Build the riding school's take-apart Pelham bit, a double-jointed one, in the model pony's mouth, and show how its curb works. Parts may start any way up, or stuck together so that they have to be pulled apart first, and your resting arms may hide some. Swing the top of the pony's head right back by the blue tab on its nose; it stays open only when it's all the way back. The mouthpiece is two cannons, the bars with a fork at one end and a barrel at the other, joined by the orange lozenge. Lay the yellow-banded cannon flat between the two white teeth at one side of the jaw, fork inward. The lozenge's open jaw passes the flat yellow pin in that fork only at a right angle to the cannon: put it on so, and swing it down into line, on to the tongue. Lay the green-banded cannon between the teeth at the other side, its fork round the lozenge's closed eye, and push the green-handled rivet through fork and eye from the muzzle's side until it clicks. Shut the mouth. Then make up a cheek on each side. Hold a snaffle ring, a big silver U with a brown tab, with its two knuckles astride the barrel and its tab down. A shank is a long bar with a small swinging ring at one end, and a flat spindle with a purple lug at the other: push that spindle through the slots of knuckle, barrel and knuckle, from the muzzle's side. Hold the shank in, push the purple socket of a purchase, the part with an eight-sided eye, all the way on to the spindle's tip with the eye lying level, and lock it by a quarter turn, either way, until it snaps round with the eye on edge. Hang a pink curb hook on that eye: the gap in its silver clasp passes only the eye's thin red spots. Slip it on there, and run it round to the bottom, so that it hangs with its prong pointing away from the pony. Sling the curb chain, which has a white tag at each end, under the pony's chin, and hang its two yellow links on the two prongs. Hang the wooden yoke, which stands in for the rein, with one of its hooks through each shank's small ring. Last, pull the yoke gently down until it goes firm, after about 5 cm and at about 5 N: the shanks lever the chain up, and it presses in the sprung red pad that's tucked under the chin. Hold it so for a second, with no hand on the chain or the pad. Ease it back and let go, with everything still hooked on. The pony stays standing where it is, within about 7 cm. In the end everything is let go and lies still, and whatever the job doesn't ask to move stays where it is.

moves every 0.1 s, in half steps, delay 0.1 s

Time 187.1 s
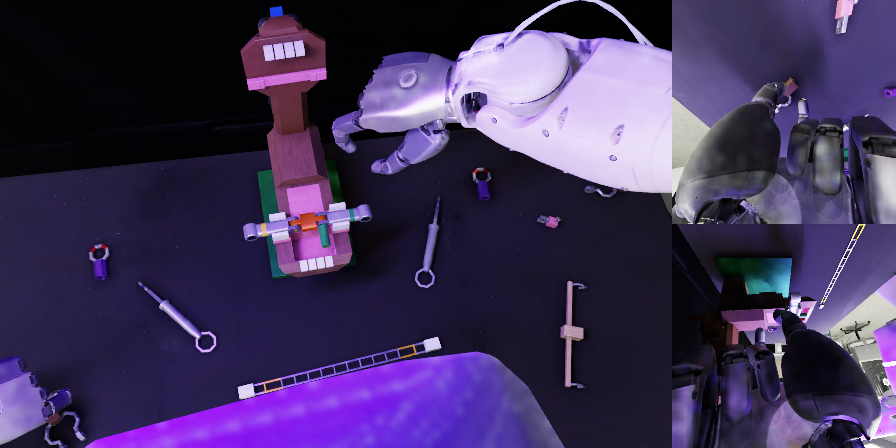C564 R511646346472596503576523439030e588571281 L403690276481596520572500570029e401564244

R514496521488520508500
R514494521488520508500
R514496521488520510500
R514496521488520510500
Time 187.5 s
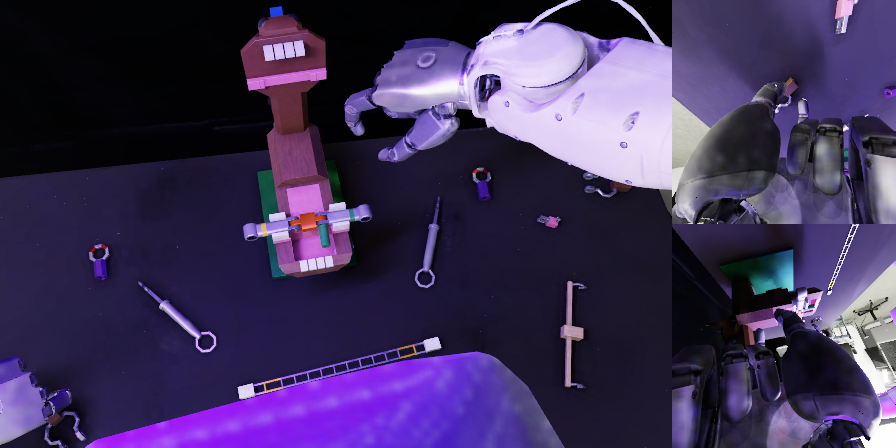C564 R514645350468595499565522428033e590572281 L403690276481596520572500570029e401564244

R514496521488520508500
R513496523488520508500
R514496521488520508500e513520499
R512494521486520509500e513520499
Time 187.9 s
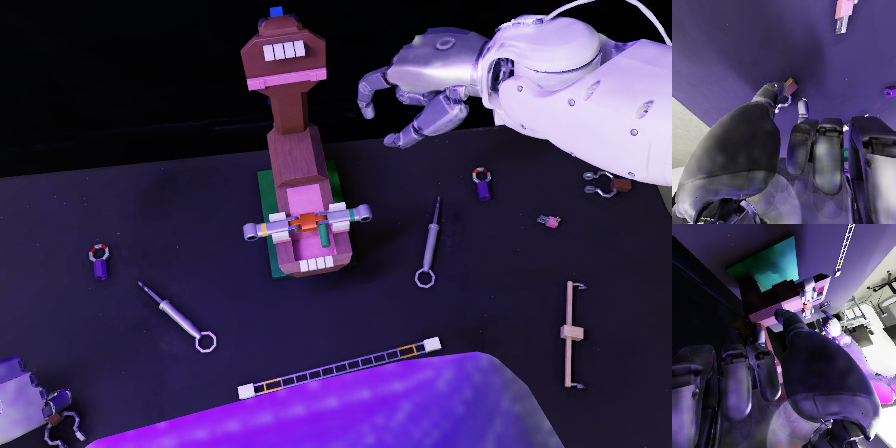C564 R517644355460592495550518415033e591575281 L403690276481596520572500570029e401564244

R513494523484522509500
R508496518488518508500
R506492518486518509500
R506488522479522512500
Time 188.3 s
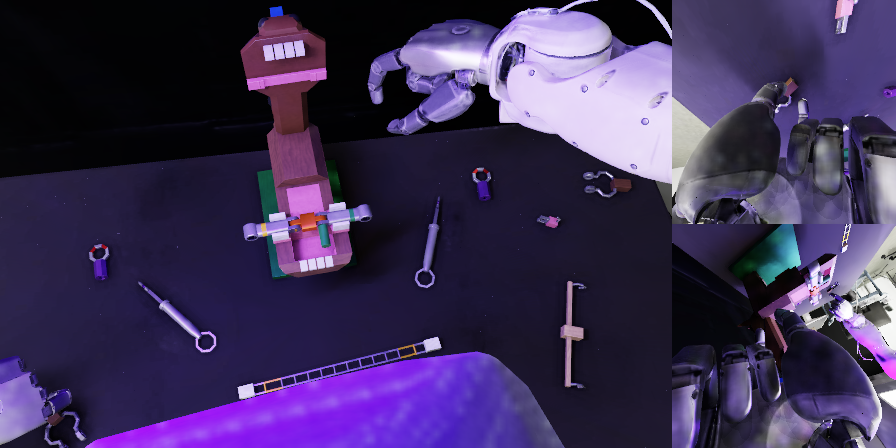C564 R519643360453588492536511407033e592578280 L403690276481596520572500570029e401564244

R503492515486514507500
R495490511486514509500
R492484517477520513500
R488480516472518514500
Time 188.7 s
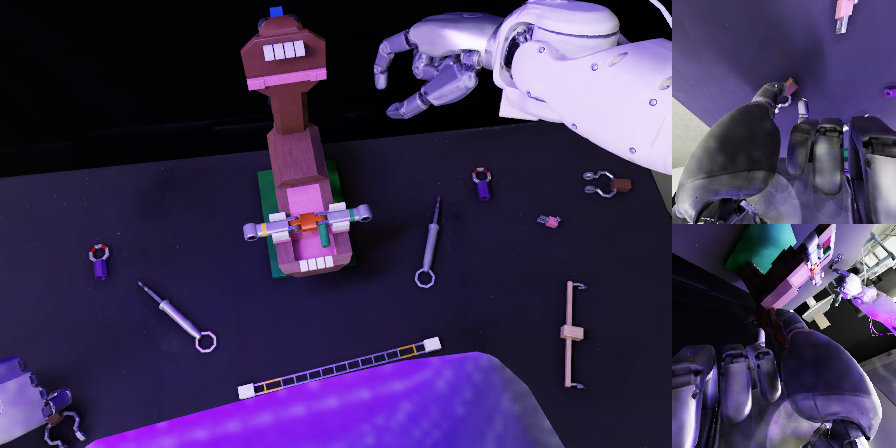C564 R519641363446583488524502403033e592579281 L403690276481596520572500570029e401564244

R484478515472516514500
R481478512472516514500
R477476509472516516500
R477476509472516516500
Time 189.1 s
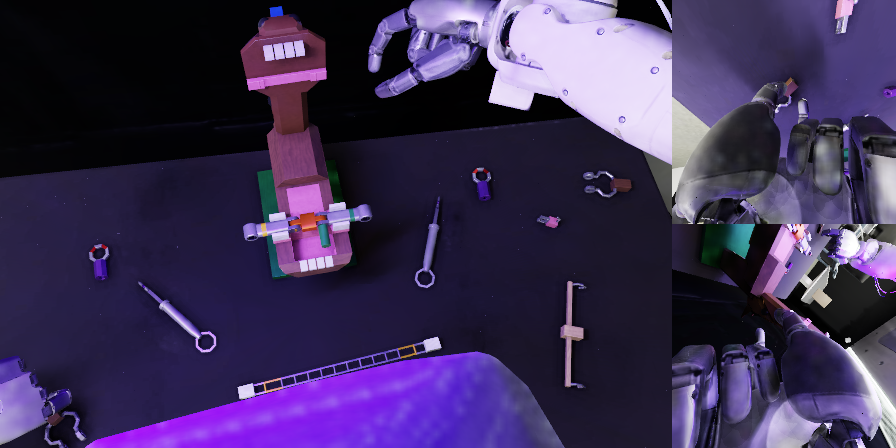C564 R516635367433571479510480403033e588582283 L403690276481596520572500570029e401564244

R477478511470514516500
R477476511470514516500
R477476509472516516500
R479476510472516516500
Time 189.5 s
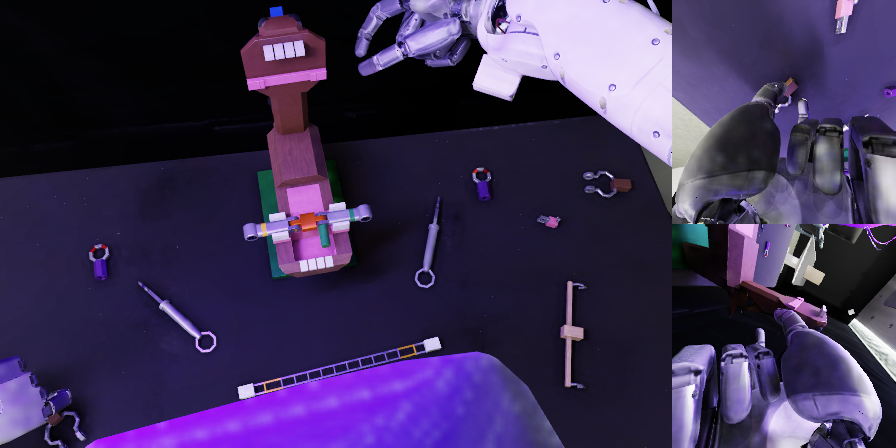C564 R511630369422556473502459409033e584584284 L403690276481596520572500570029e401564244

R479478510470514516500
R477476509470514516500
R476476509472514514500
R477478509472514514500
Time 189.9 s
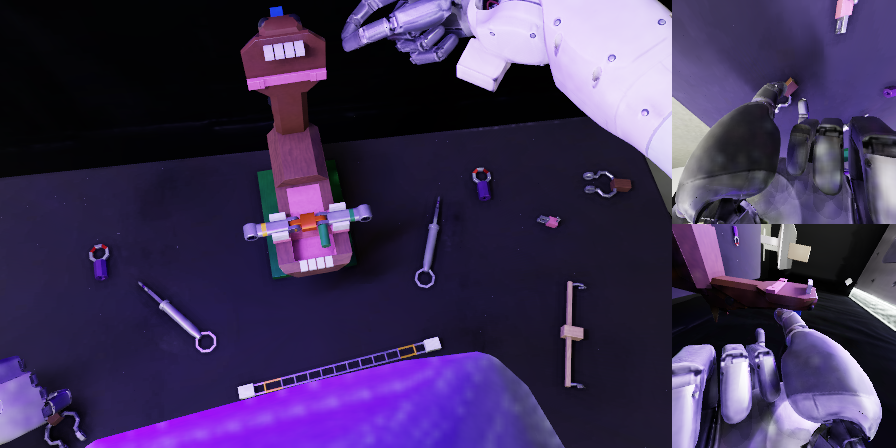C564 R507625371413541472499442419033e580585285 L403690276481596520572500570029e401564244

R477480509470514516500
R476480507470514516500
R473482502470514516500
R481490502479510512500
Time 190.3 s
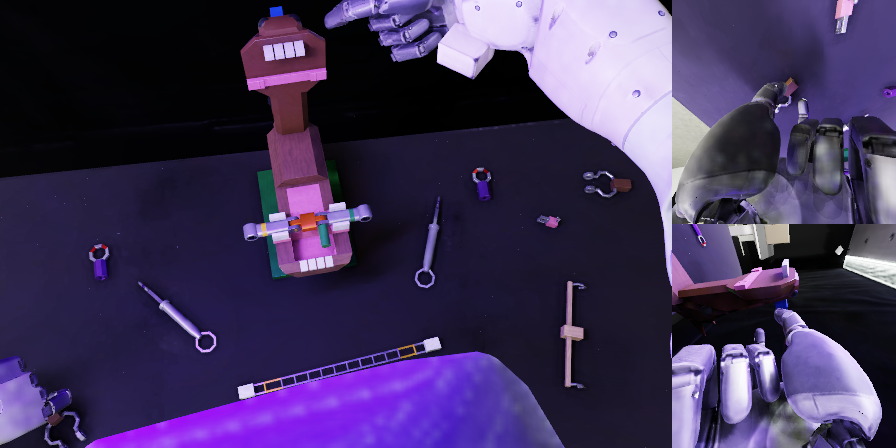C564 R502620373406522475499423437033e575588287 L403690276481596520572500570029e401564244

R487496501488504508500
R490496500489504506500
R490496498489504504500
R492498500491504504500
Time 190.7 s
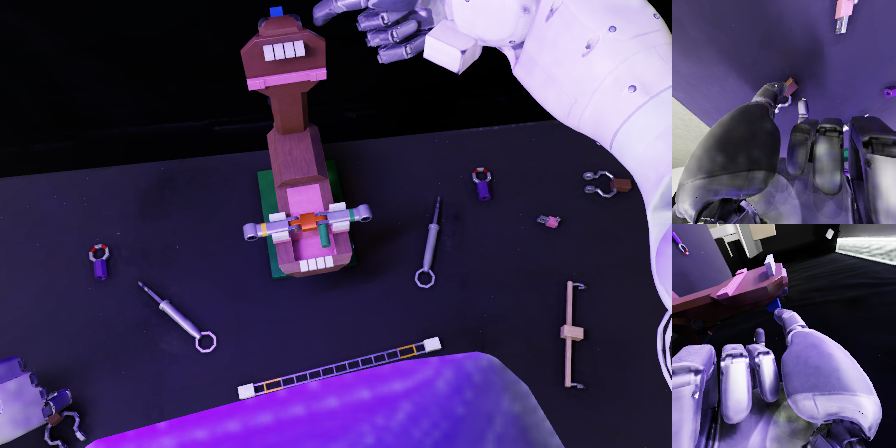C564 R499619373404514477501417445033e574589287 L403690276481596520572500570029e401564244

R492498500493504505500
R496498499495502503500e494486501
R496498499493502503500e494482501
R494496501493502503500
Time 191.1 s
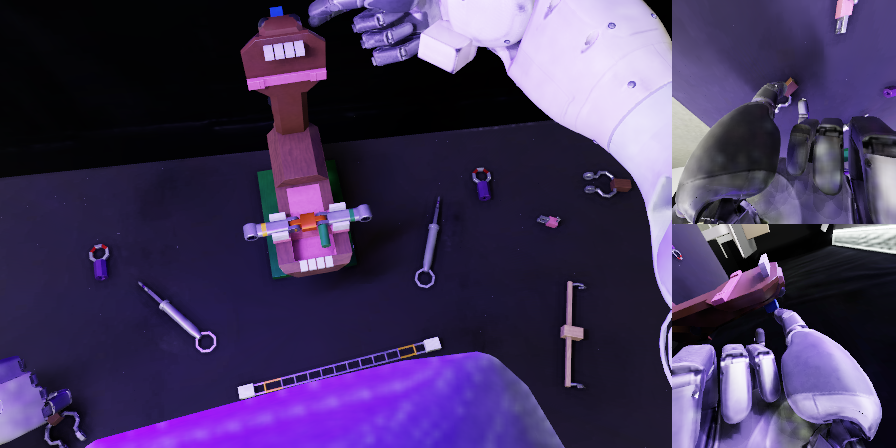C564 R497618373403509479503413450033e573588287 L403690276481596520572500570029e401564244

R494500501493502503500
R492500498493502505500
R492498498493504505500
R494498499493504503500
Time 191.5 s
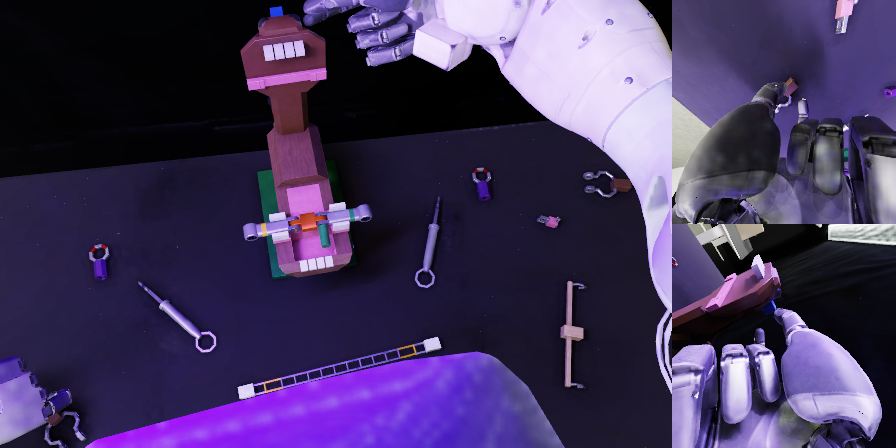C564 R496618373402505480504411455033e572587287 L403690276481596520572500570029e401564244

R496498501493502503500e494488501
R496498501493502505500e489488502
R492498498493502503500
R496500499
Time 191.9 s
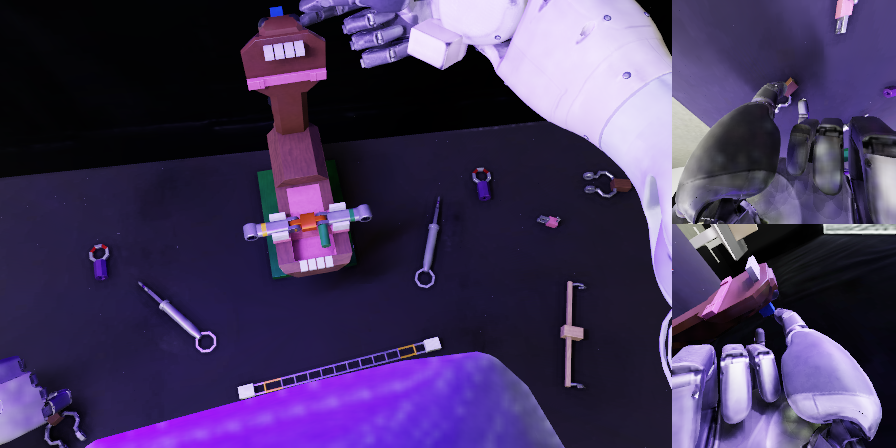C564 R495617373402502482506409460033e571586287 L403690276481596520572500570029e401564244

hold
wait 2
R492500498
R486498497
R486498497
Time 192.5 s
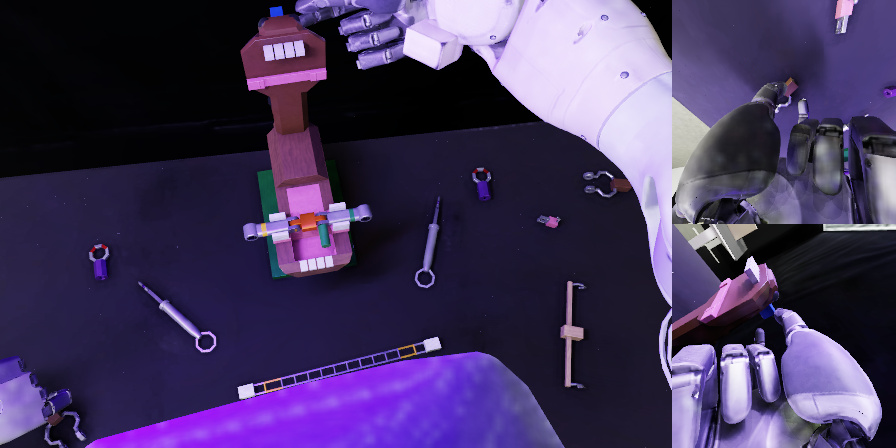C564 R494617372402502482506408461033e571586287 L403690276481596520572500570029e401564244

R488498497
R488500497
R488500497
R490500498e490486500
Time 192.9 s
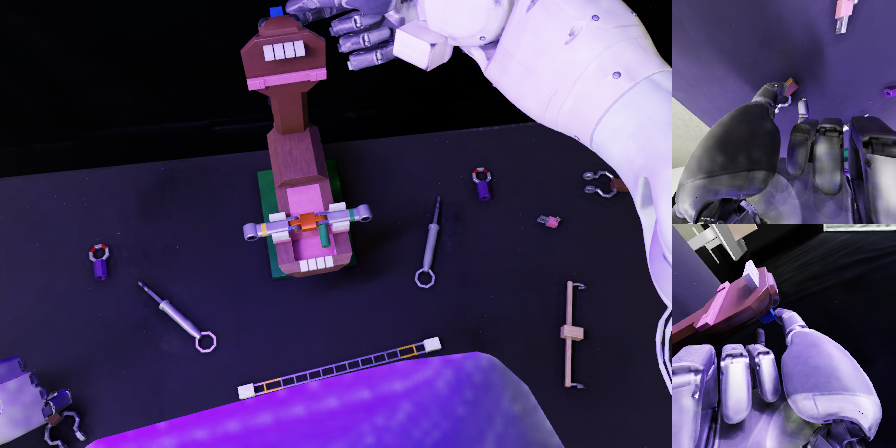C564 R491617372402502482506408460033e570586287 L403690276481596520572500570029e401564244

R492498498e490484500
R492498498
R492500498502500502500
R492500498
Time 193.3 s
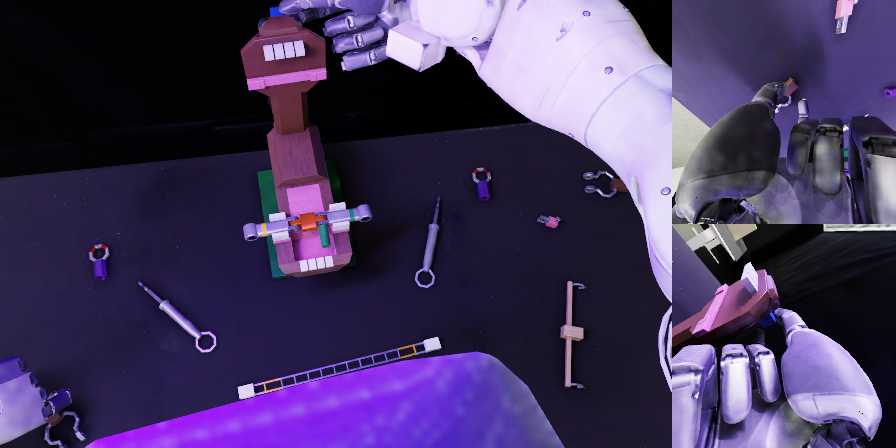C564 R489617371402502482506408460033e568584287 L403690276481596520572500570029e401564244

R494502499
R494500499500500500494
R494500499500500500494e488490499
R494500499e488488499
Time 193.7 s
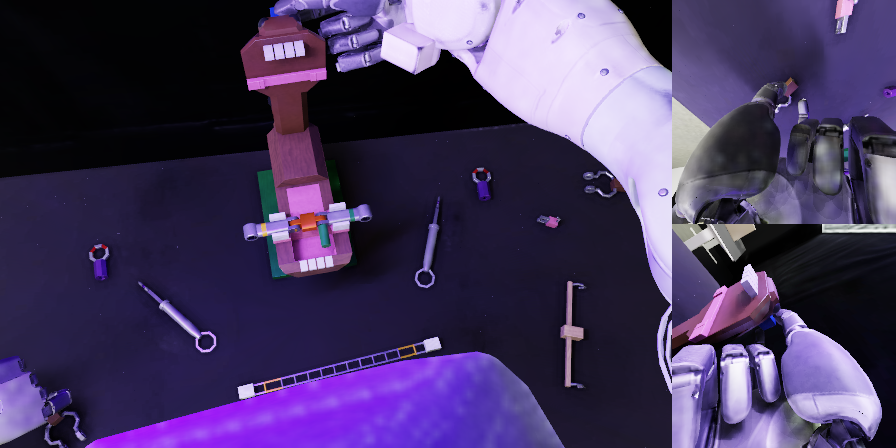C564 R488617371402501482507409460030e568583287 L403690276481596520572500570029e401564244

R492500498
R492500498
R493500496
R494500499
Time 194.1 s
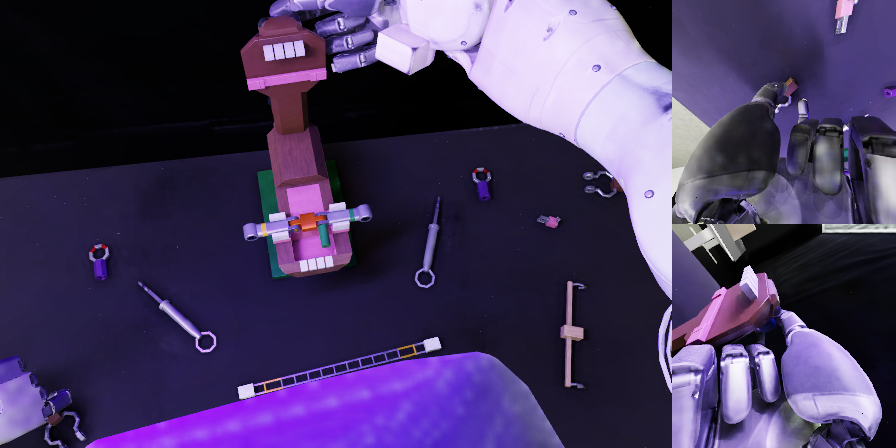C564 R487617371402501482507409460029e566582287 L403690276481596520572500570029e401564244

hold
hold
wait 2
R500502500500498500491
R500500500500498500491
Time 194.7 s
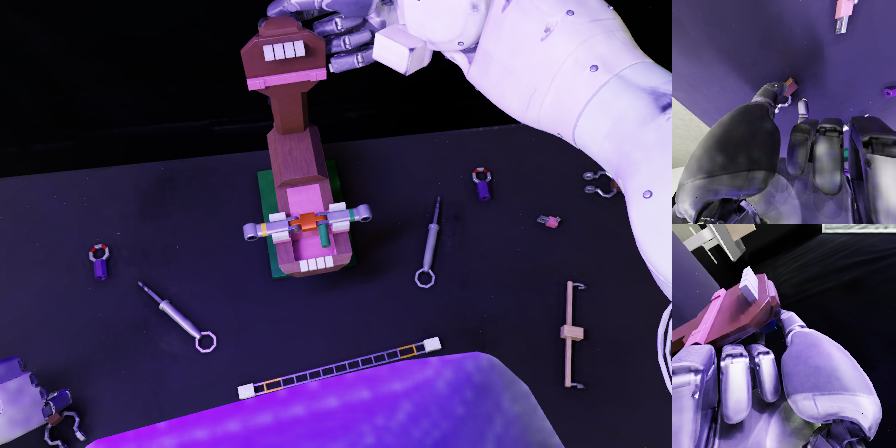C564 R486617371402501482507409460029e566582287 L403690276481596520572500570029e401564244

hold
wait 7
R503498486504500499500
R503496476510498500500
R504496480508498502500
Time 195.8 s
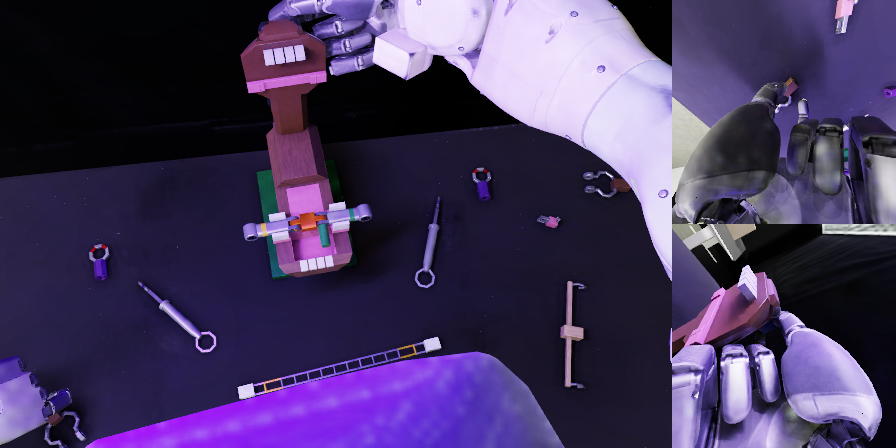C564 R486616369402501482507410457022e568580287 L403690276481596520572500570029e401564244

R504498480508498502500
R506498475512498501500
R505498479508498500500
R504500480508498500500
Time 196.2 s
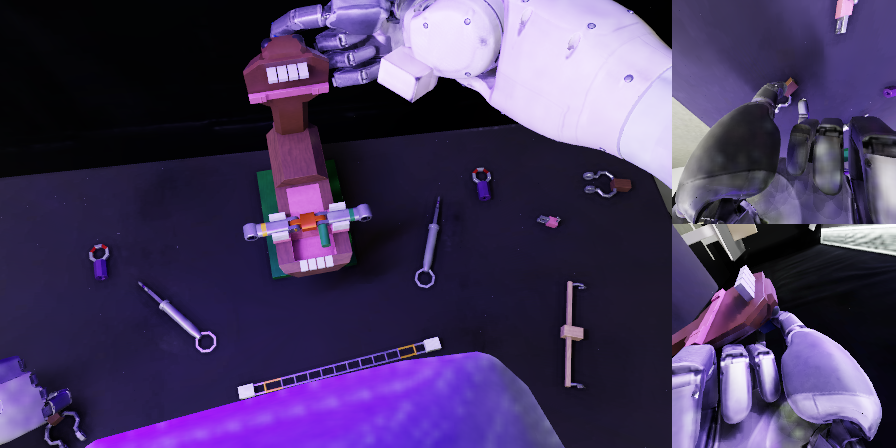C564 R487616364402502482508413451022e575576286 L403690276481596520572500570029e401564244

R506500475512498501500
R504500480508498500500
R504502480508498500500
R506502475512496501500
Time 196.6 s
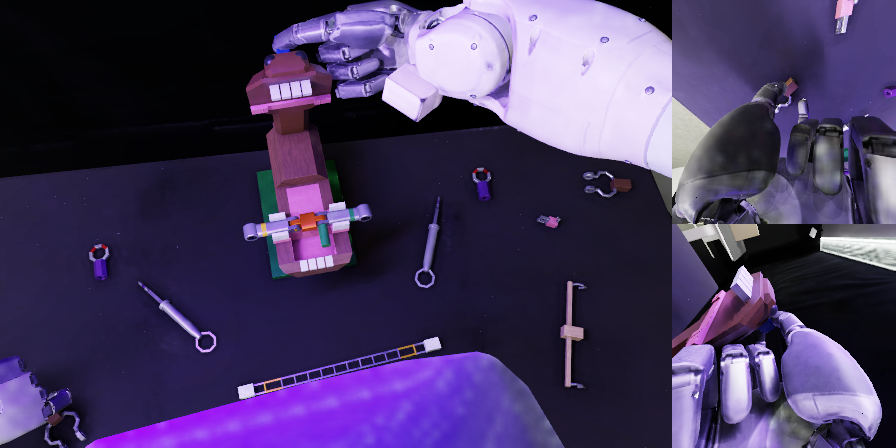C564 R488616360402503481508417445022e579573284 L403690276481596520572500570029e401564244

R504502480508496502500
R504504480508498502500
R505504477512498501500
R504504480508498500500
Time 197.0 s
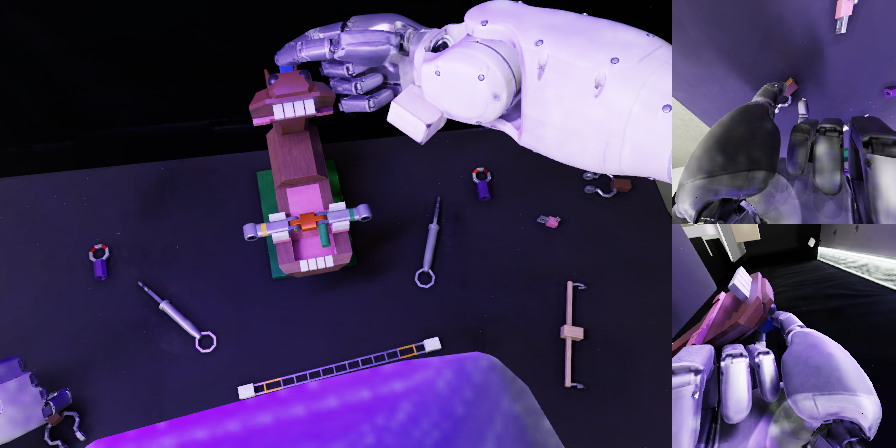C564 R489616355402503480510422438021e583571283 L403690276481596520572500570029e401564244

R504506480508498500500
R505506477512498501500
R504506480510498500500
R504508480510498500500
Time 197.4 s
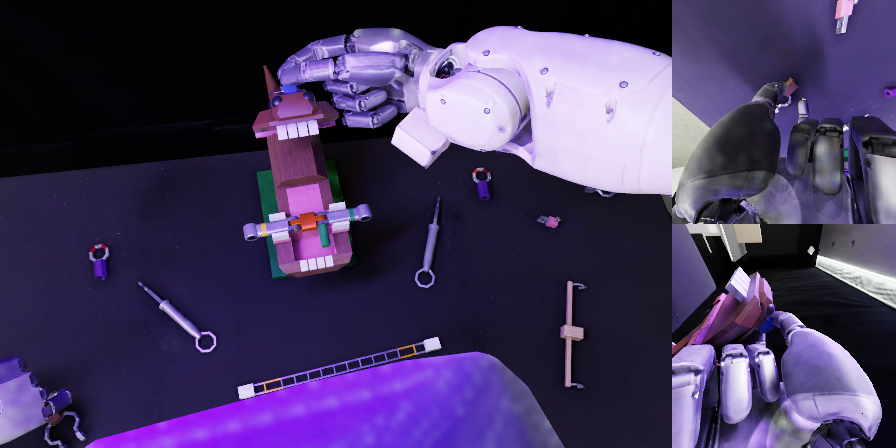C564 R489617350402504479511427432021e587570281 L403690276481596520572500570029e401564244

R505508479512498501500
R504508482508500500500
R504508482508500500500
R505510479512498501500
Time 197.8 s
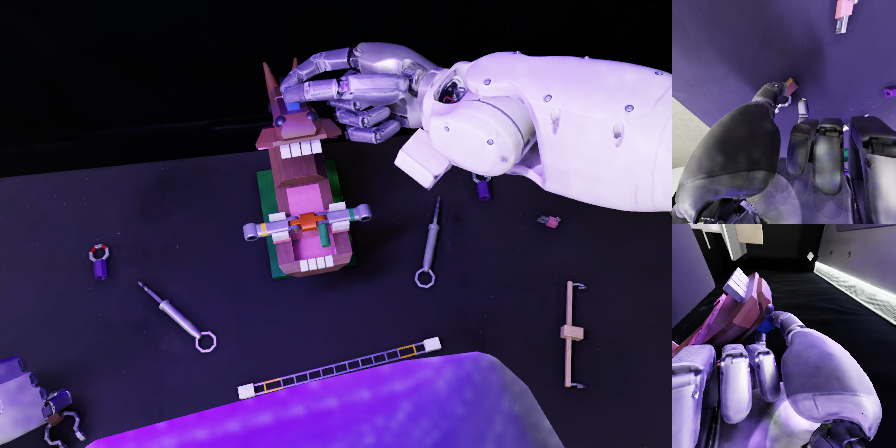C564 R490618346402505479512432427021e589570280 L403690276481596520572500570029e401564244

R504510482510498500500
R504510482510498500500
R505512479512498501500
R503510484510498500500
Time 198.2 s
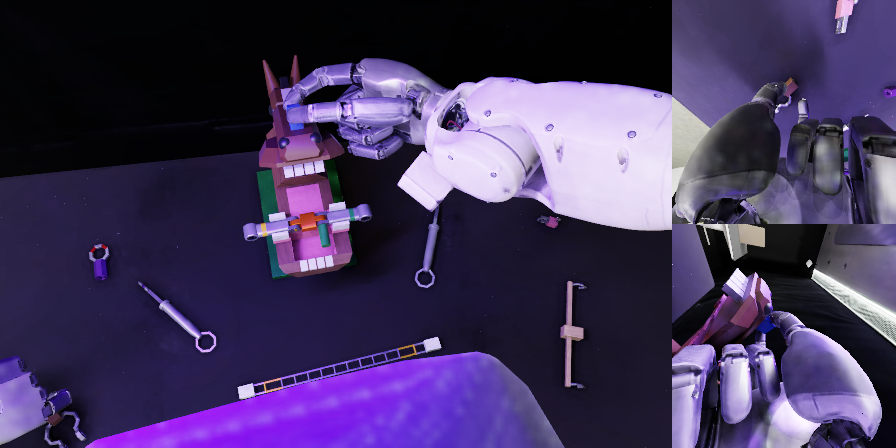C564 R491620341402507479513440421021e592570279 L403690276481596520572500570029e401564244

R503512484510498500500
R504514480512500501500
R503512484510500502500
R503514484510498500500
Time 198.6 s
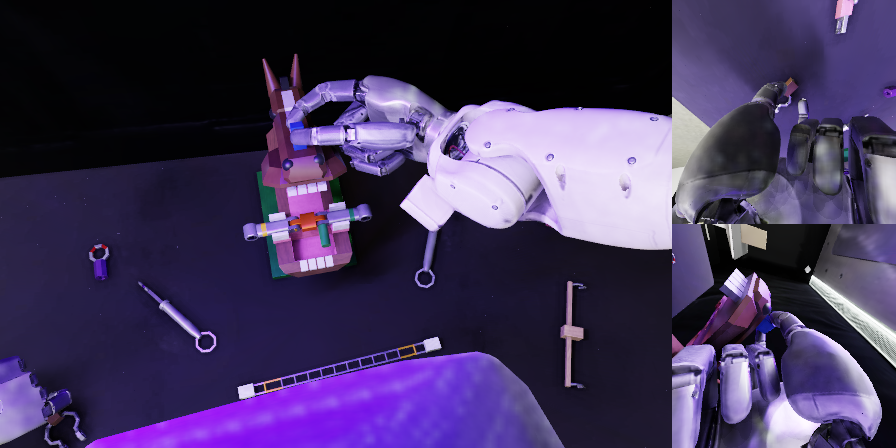C564 R492622337402508479513446417021e593571279 L403690276481596520572500570029e401564244

R504516482514498501500
R503514486510498500500e515524497
R503514486510500500500e519528496
R506518483514500501500
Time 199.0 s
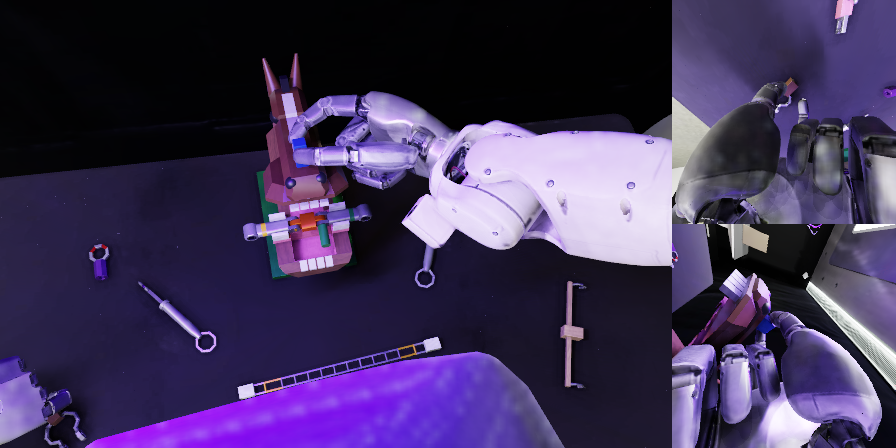C564 R492625333403509479514455412021e595574278 L403690276481596520572500570029e401564244

R503516486510498500500
R503516488510498500500
R503518484514500501500e517536496
R503516488510500500500e522540493
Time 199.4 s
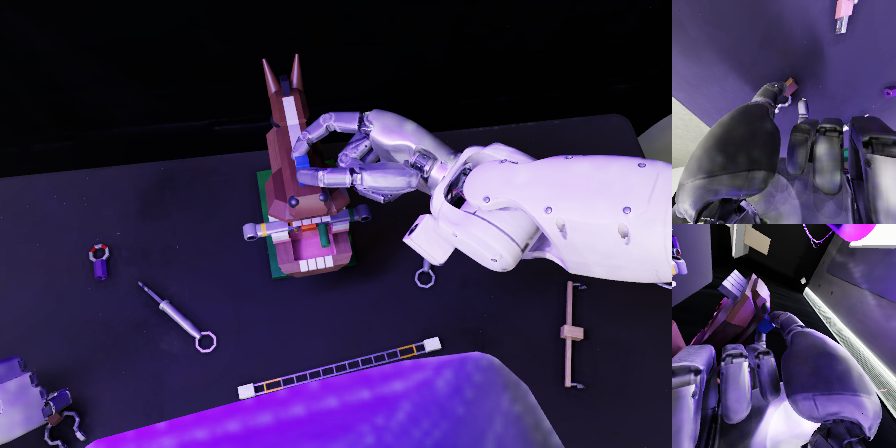C564 R493628330403510479515462409021e597577278 L403690276481596520572500570029e401564244

R505518489510500502500
R505522487514500501500
R504518491512498501500
R504516491512498501500e514538493
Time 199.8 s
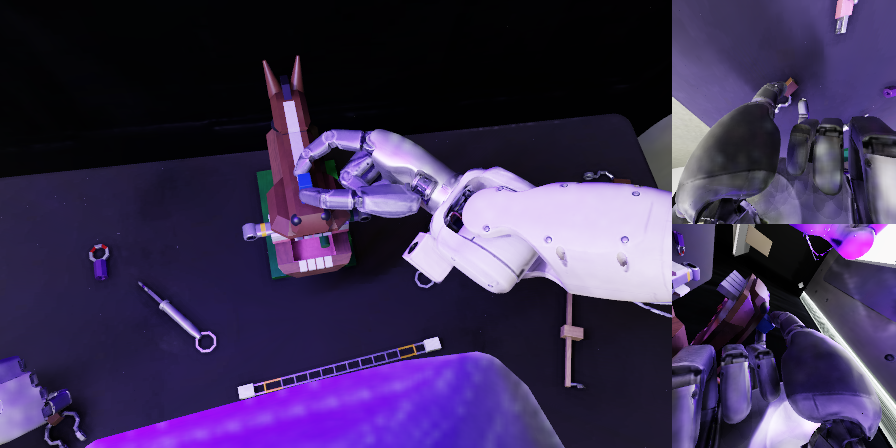C564 R493632327403512481516472405021e600583277 L403690276481596520572500570029e401564244

R502520490514500501500e519546490
R504520493510500500500
R504518493510500500500
R504518493510500500500e510534492
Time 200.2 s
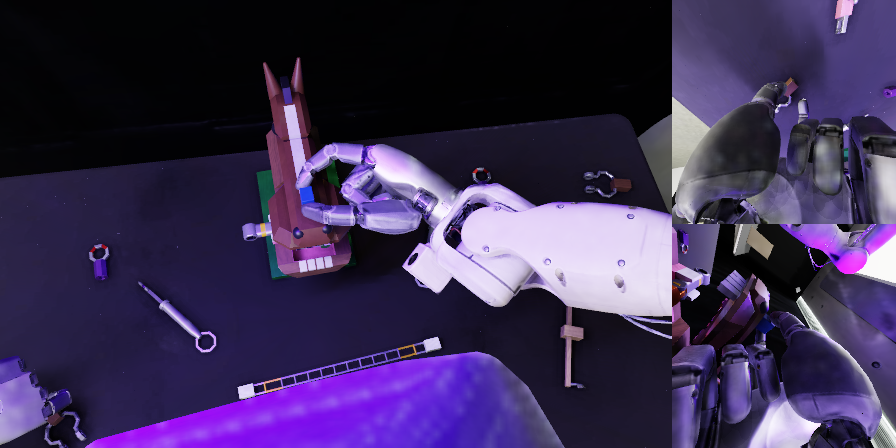C564 R494636324403513481517482403021e602590276 L403690276481596520572500570029e401564244

R501518494510500500500e513540488
R503516497508500502500
R503514497506500501500
R503514497508500500500
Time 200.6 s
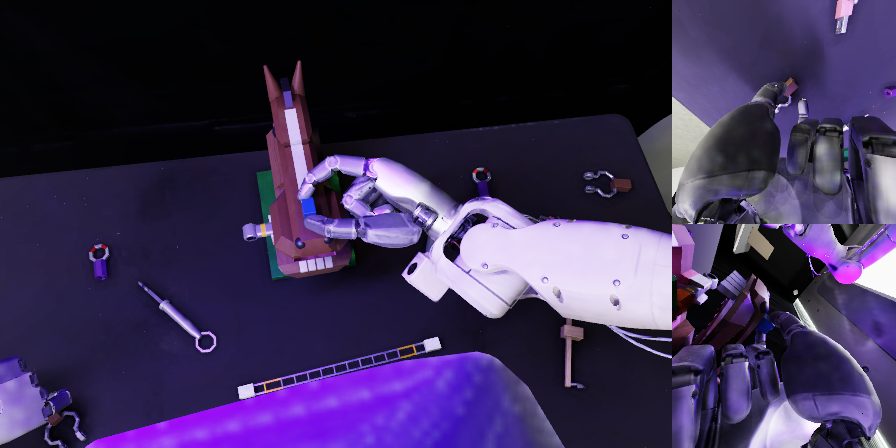C564 R494639322403513482517489402021e603596274 L403690276481596520572500570029e401564244

R502514498508500500500e509532488
R502512498506500499500e511536486
R502512498504502499500
R502510500504500499500
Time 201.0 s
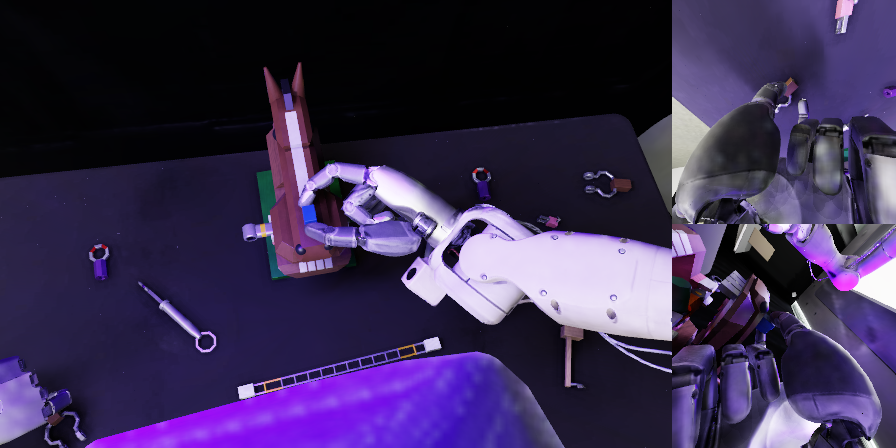C564 R494641321403514483517494402021e604601273 L403690276481596520572500570029e401564244

R502508500
R502508500504500501500e507528487
R502510500e507534485
R502510500504500501500
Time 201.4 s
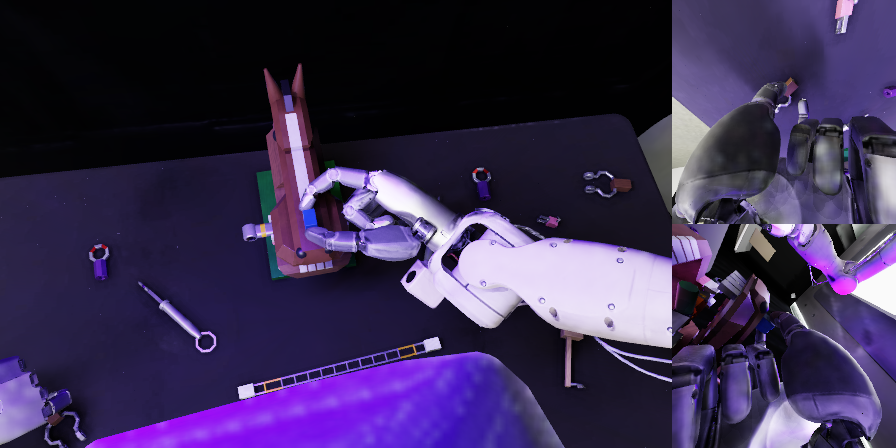C564 R494642320403514483517498401021e605604271 L403690276481596520572500570029e401564244

R502510500
R502510500504502499500
R502510500e505522489
R502510500504500499500e505526487
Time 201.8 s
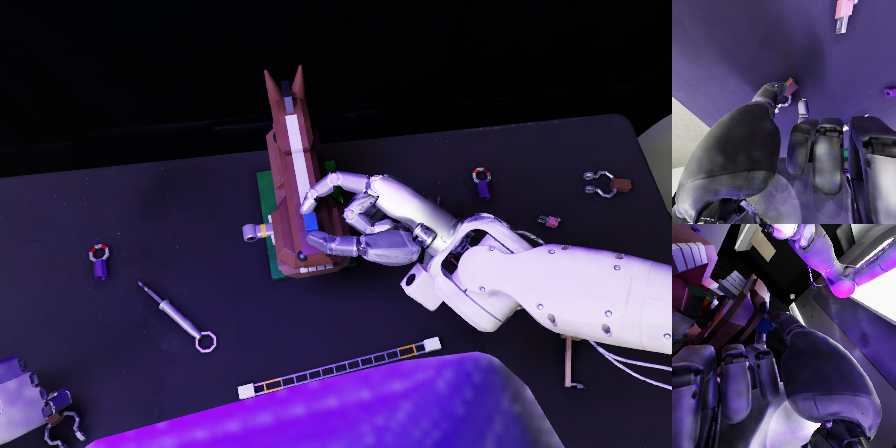C564 R495643320402515484516501401021e605607271 L403690276481596520572500570029e401564244

R502510500
R502510500504500501500
R502510500
R502508502
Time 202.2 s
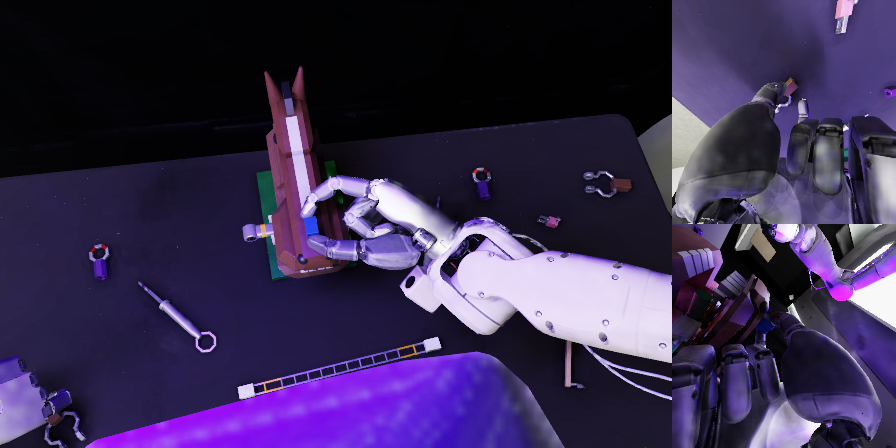C564 R495645319402515484517503401021e605610269 L403690276481596520572500570029e401564244

R502504502e502516490
R502504502e504516491
R502504502
R502504502
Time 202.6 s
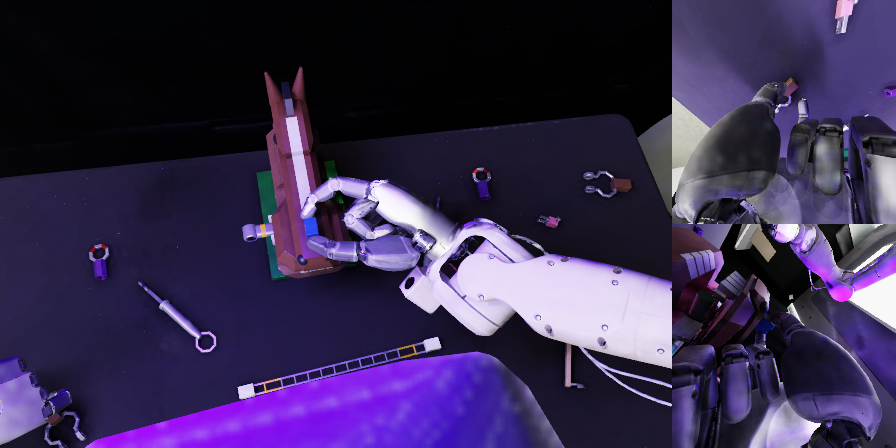C564 R495645319402515484517504401021e606612268 L403690276481596520572500570029e401564244

R502504502
hold
hold
hold
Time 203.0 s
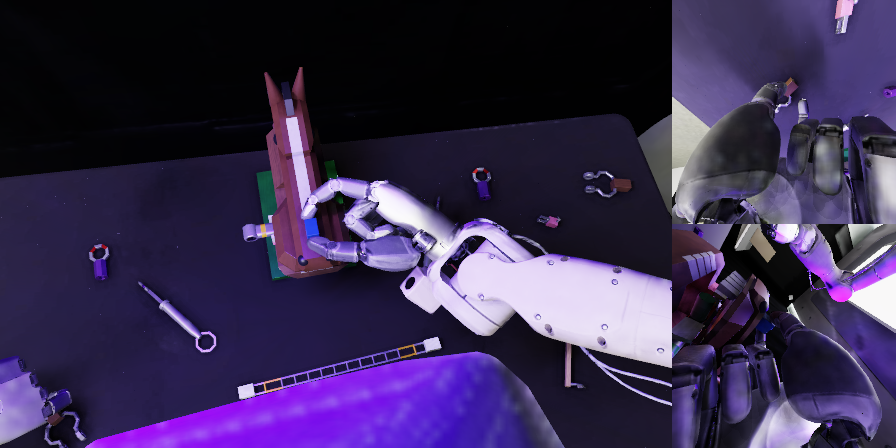C564 R495645319402514484517504402021e606612268 L403690276481596520572500570029e401564244

R502502502500500498514
R502502502500500498514
R500500502500500500506
hold
hold
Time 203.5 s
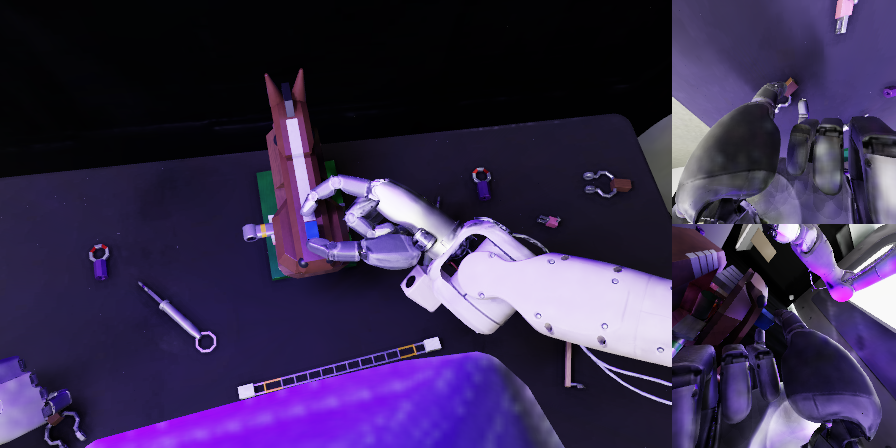C564 R495645320402515484517504401030e606612268 L403690276481596520572500570029e401564244

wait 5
R512500501503500497500
R524500503505498495500
R527500506505498495500
R528500504505498495500
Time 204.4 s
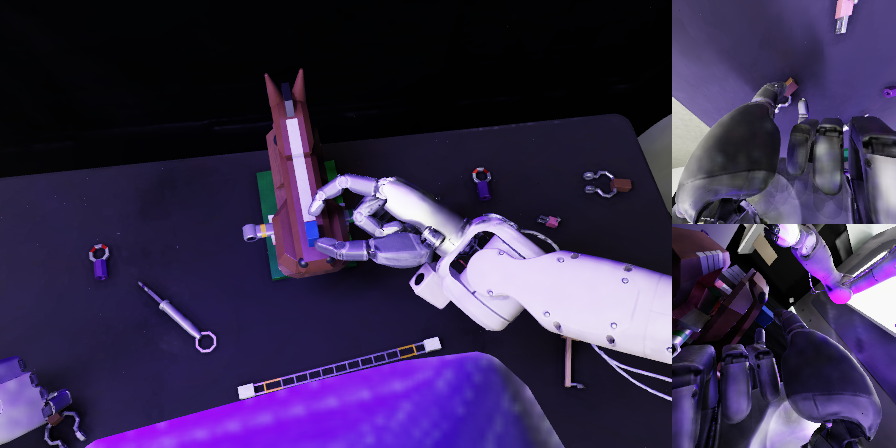C564 R497645320403517484518505402030e607611267 L403690276481596520572500570029e401564244

R528500504505496495500e518504481
R518500502e512512482
R516508499508496490500
R520514500517490479500
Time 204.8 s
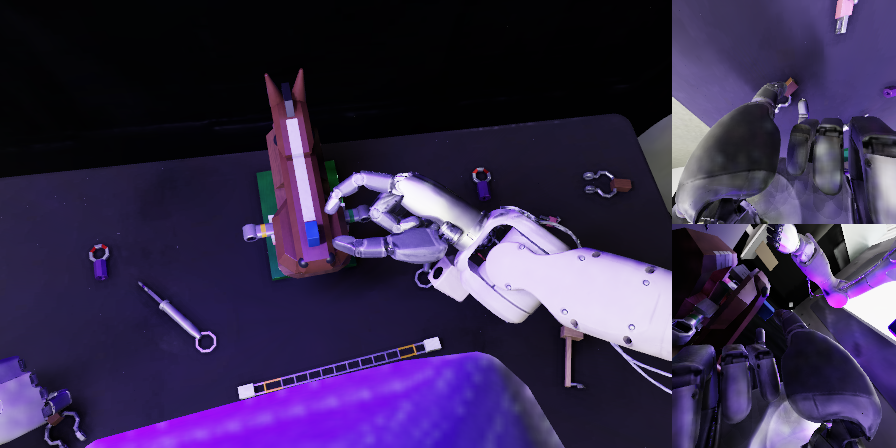C564 R503646320404523482521509403030e610611264 L403690276481596520572500570029e401564244

R518508504514492485500
R516508501513492486500
R521514498517490479500
R516508501512494484500e508498492
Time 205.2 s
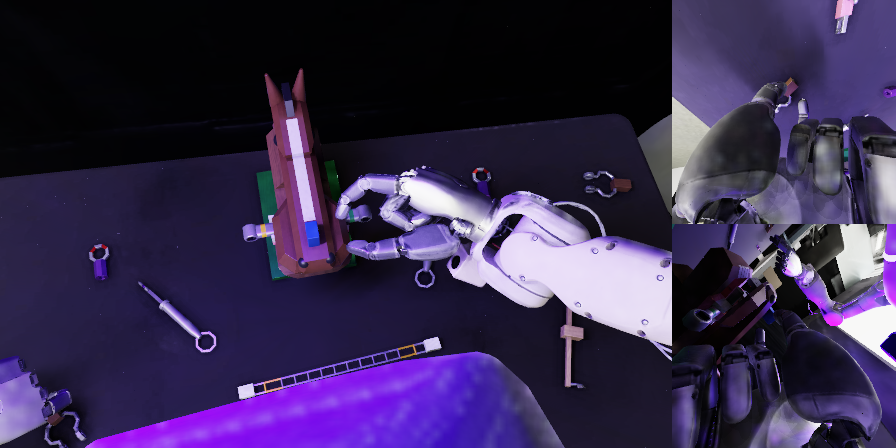C564 R506648320409535479528516405030e611608264 L403690276481596520572500570029e401564244

R516508501513492486500e508500492
R523516499519490480500
R516508501513494486500
R516508501511492486500
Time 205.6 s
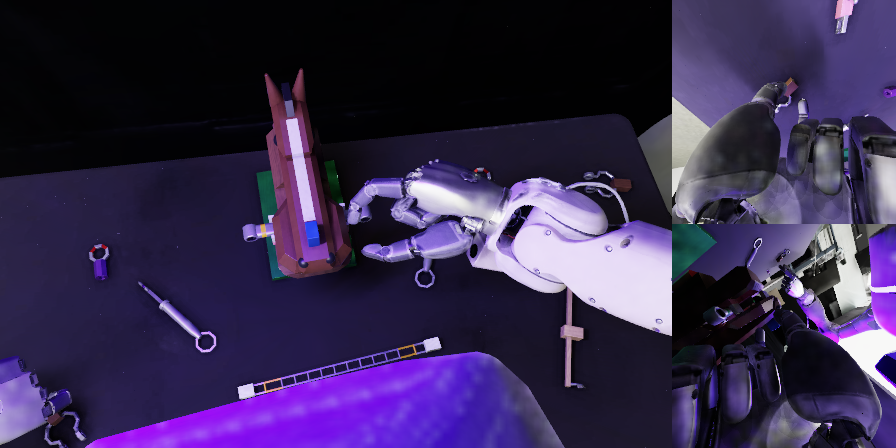C564 R510651320417552478538523410030e613605263 L403690276481596520572500570029e401564244

R521514498517488479500
R516508501513494486500
R516508501513492486500
R520512500519488480500
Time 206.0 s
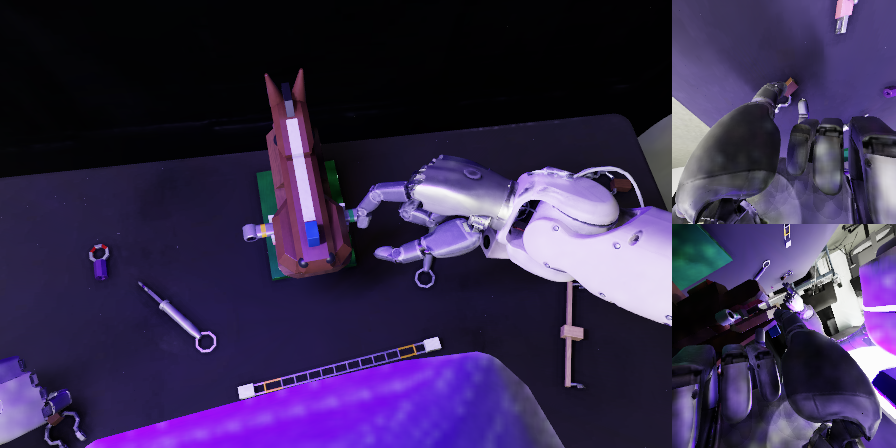C564 R514653320426563479547527416030e614603263 L403690276481596520572500570029e401564244

R514508501514494485500
R514508501511494486500
R523512499517488479500
R516508499514492485500
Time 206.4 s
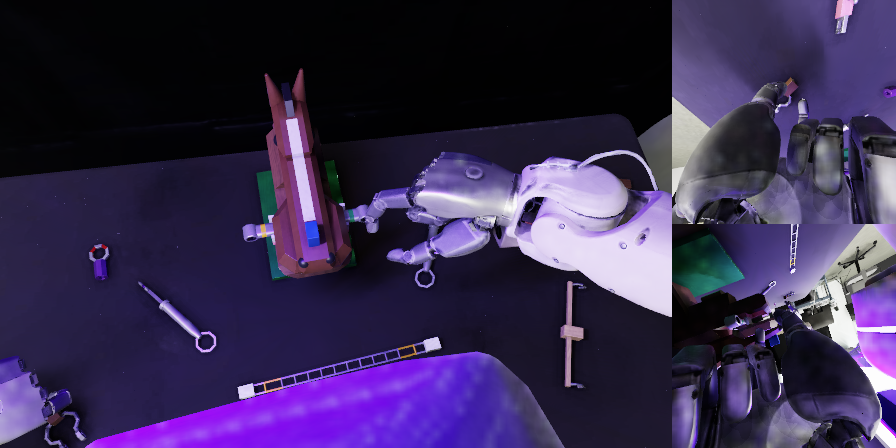C564 R517655320435574481555529422030e615600264 L403690276481596520572500570029e401564244

R514508501513494486500
R520514500516490481500
R516510501511492486500
R514510501513492486500
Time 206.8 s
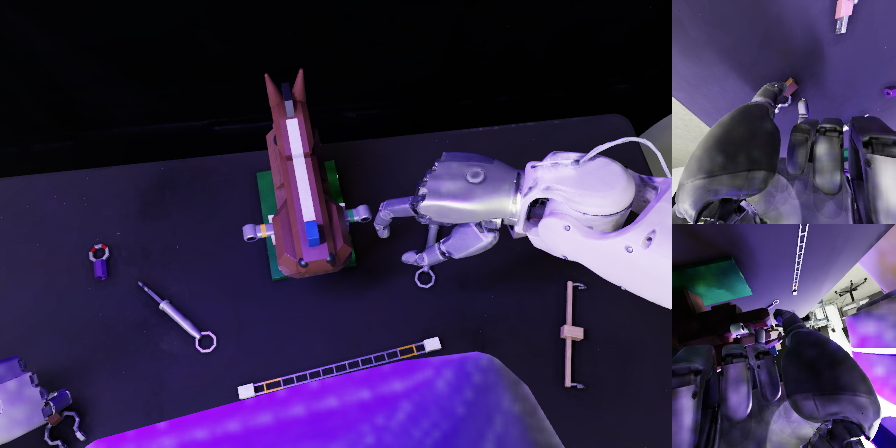C564 R521658320448584487565529430030e616598263 L403690276481596520572500570029e401564244

R518516502516490481500
R514512503512492484500
R514512503513492486500
R516518503516490485500
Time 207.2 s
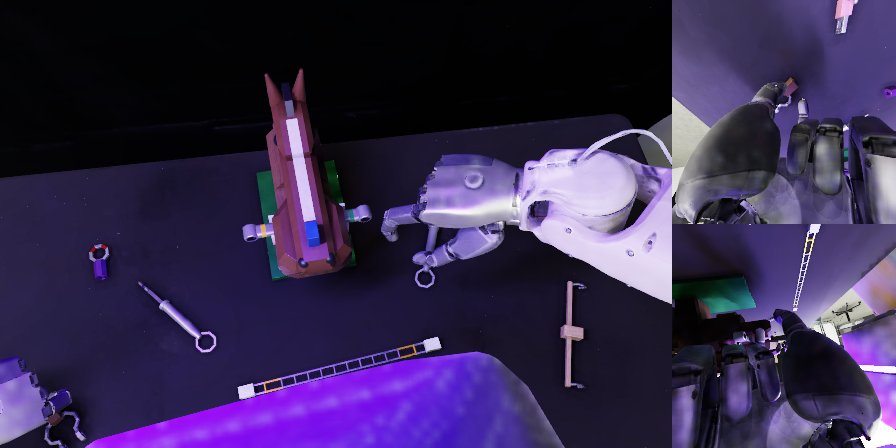C564 R524661320458590492572528437030e616596264 L403690276481596520572500570029e401564244

R513518505514492485500
R511518506514492485500
R511520506513492486500
R513522507511492486500
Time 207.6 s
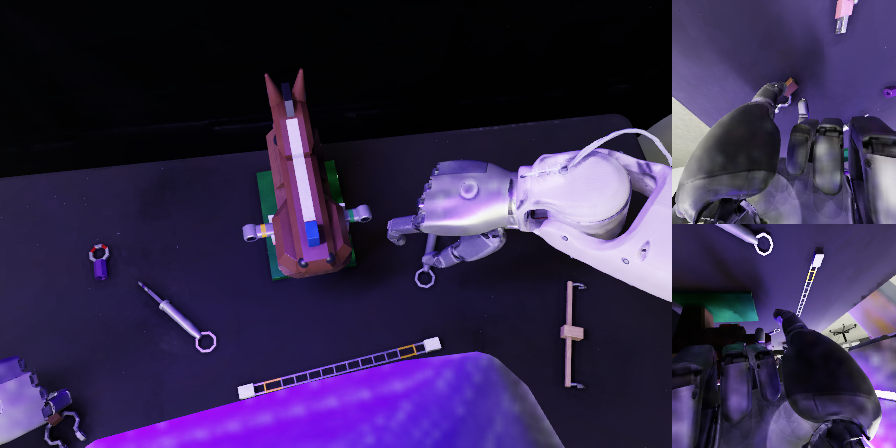C564 R527665321470595500580525445030e615595264 L403690276481596520572500570029e401564244

R509514506508494490500
R507514506508494492500
R508520508510492490500
R508522510511492488500e486486515
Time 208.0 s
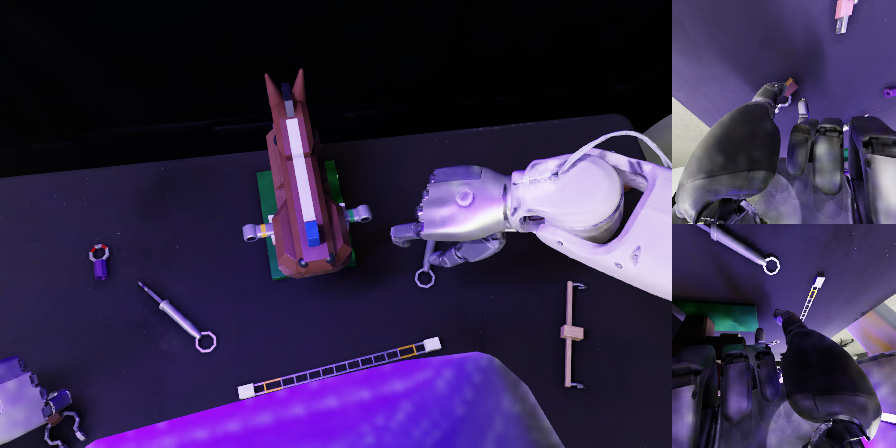C564 R530670323479598507585521452030e614595266 L403690276481596520572500570029e401564244

R508522510511492488500e486486515
R506520510511492488500
R506522510510492490500
R508522510510492490500
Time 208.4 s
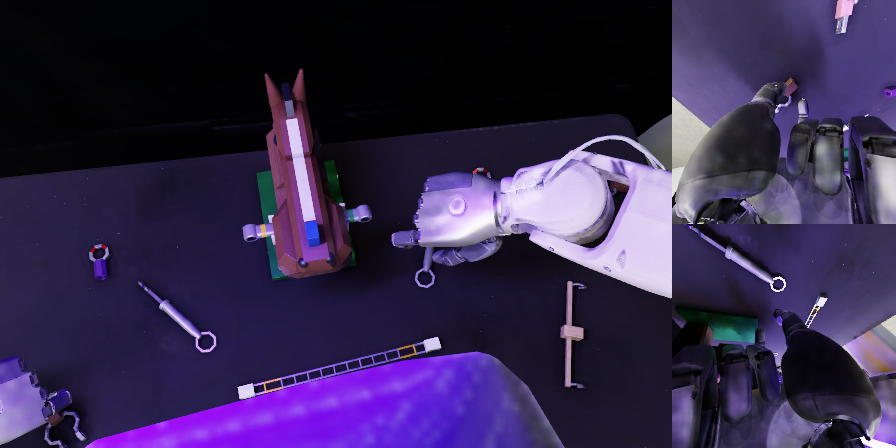C564 R531675325488598514590517459030e611593268 L403690276481596520572500570029e401564244

R508522508511494488500
R503514505506496493500
R503514505505496495500e487486514
R505518505508494492500e484482515
